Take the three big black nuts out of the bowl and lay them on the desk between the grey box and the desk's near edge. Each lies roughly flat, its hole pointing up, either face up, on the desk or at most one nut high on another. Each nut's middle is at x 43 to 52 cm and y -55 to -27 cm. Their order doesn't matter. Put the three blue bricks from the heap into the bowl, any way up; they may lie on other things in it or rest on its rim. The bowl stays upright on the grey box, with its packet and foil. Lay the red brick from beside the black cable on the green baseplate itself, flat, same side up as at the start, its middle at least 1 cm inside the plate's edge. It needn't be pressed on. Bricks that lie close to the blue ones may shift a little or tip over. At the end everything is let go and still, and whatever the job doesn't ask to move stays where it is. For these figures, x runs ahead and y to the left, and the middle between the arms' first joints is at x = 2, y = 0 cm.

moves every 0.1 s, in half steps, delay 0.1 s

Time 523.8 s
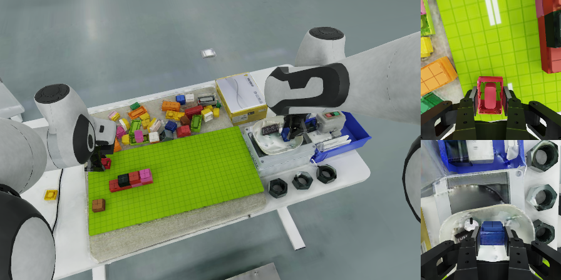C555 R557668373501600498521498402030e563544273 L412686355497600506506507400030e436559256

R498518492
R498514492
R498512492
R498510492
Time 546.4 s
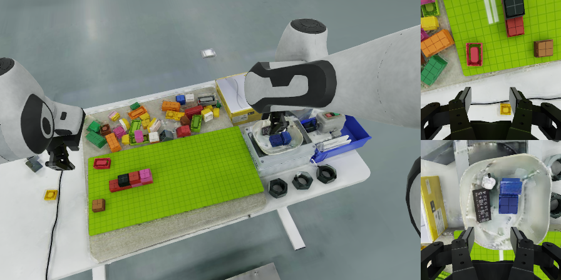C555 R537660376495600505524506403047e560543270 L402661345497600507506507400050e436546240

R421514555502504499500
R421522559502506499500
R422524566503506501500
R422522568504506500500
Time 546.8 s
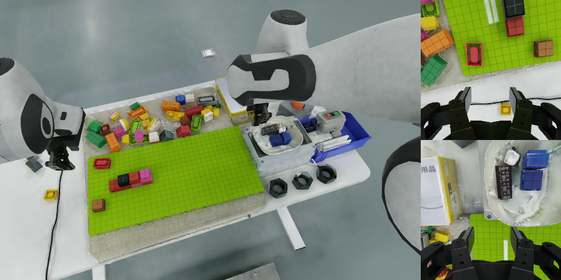C555 R526659383493599507523509403047e557546275 L402661345497600507506507400050e436546240

R423522570507504500500
R423522570507504500500
R421524571509504499500
R421526571509506499500
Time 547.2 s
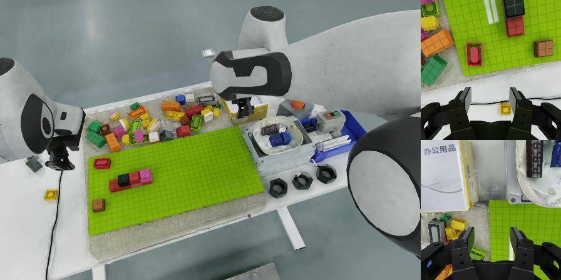C555 R515660391491599511523513403047e553551281 L402661345497600507506507400050e436546240

R421526571509506499500
R421530571509506499500
R422530573511504498500
R422532573511504498500
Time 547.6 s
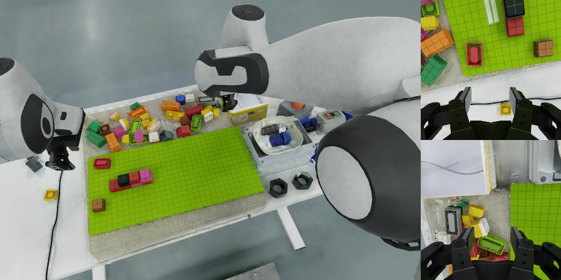C555 R504662400488598515521517404047e549557287 L402661345497600507506507400050e436546240

R422534573511504498500
R422534573511504496500
R423534575511504496500
R423534575511504496500
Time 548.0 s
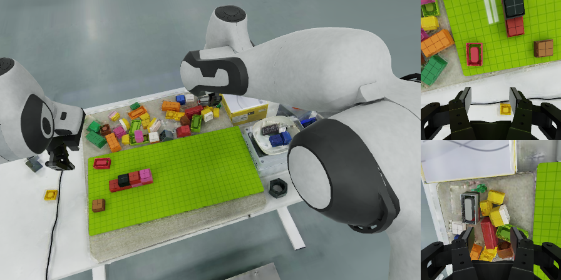C555 R493665408486597519520521404047e544565293 L402661345497600507506507400050e436546240

R423534575511504496500
R423534575511504496500
R424536572509504495500
R430540566508504493500
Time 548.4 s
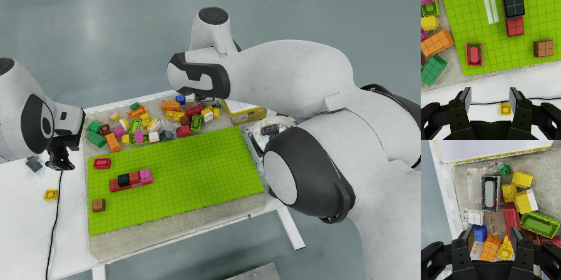C555 R482668417483596523519526405047e539576298 L402661345497600507506507400050e436546240

R439540558508504493500
R456536544507504492500
R467538535507502492500
R474536527504502491500
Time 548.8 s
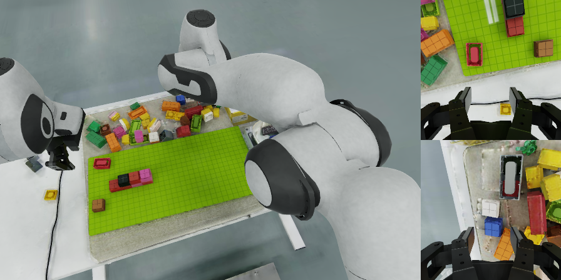C555 R475673423482595525518529406047e536587302 L402661345497600507506507400050e436546240

R478534522504502491500
R483526514504502491500
R484526509504502491500
R487526505503502489500
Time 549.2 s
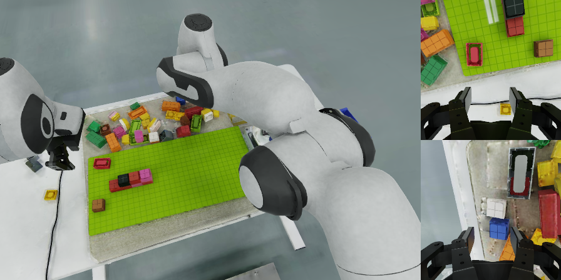C555 R473676426482595526518529406047e535593304 L402661345497600507506507400050e436546240

R488526503503502489500
R489524502503504489500
R491526501503504489500
R491528501503502489500
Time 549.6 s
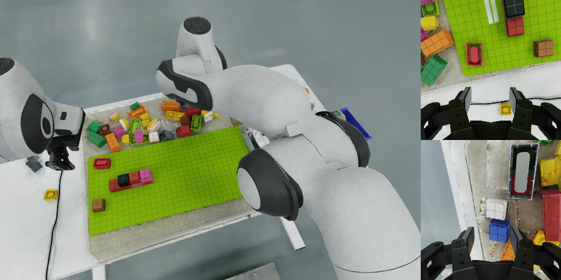C555 R473678426482595526518529406047e534596304 L402661345497600507506507400050e436546240

R491522501503502489500
R491518501504502491500
R492512502504502491500
R491510501504502491500
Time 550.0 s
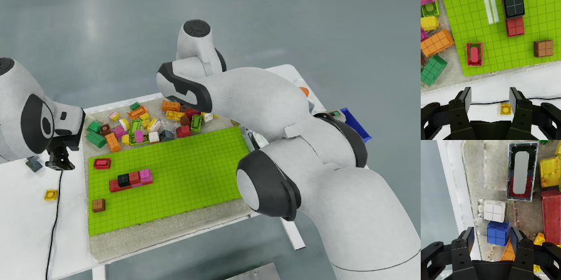C555 R473680426482595526518529406047e534597304 L402661345497600507506507400050e436546240

R492510502504502491500
R491510501504502491500
R491510501502502492500
R493508500501502495500
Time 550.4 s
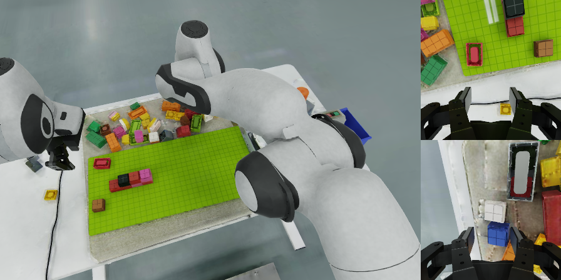C555 R473680426484595527518529406047e533598304 L402661345497600507506507400050e436546240

R498504501
hold
R505498501
R505496501
